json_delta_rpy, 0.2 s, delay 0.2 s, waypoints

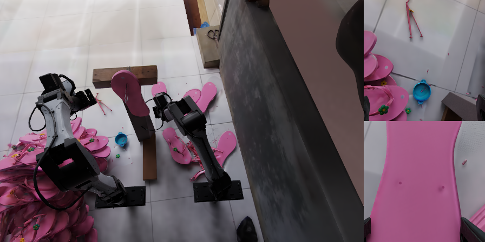R 492 28 86, 62 14 -77, 26 -97 3, 73. L 365 352 364, 51 5 -86, 39 -90 18, 98. Camera -112 -48 1089, 46 -3 -89, -6 -100 0

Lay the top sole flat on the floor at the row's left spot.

{"right": {"position": {"x": 10.9, "y": 55.2, "z": 24.2}, "rotation": {"roll": 3.0, "pitch": -3.3, "yaw": 22.3}, "grip": 0.40}, "left": {"position": {"x": 41.1, "y": 28.5, "z": -61.4}, "rotation": {"roll": -5.9, "pitch": 12.0, "yaw": 15.3}}}
